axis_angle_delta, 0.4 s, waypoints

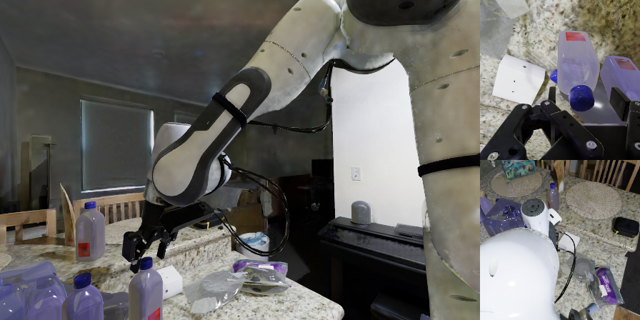R 542 231 177, 30 10 -95, -31 95 0, 67. Camera 41 400 417, 72 -70 1, -70 -72 -2

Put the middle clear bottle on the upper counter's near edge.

position: 0.7 0.0 -0.4; rotation: 0.67 -0.74 -0.10 0.6; gripper: 6.8
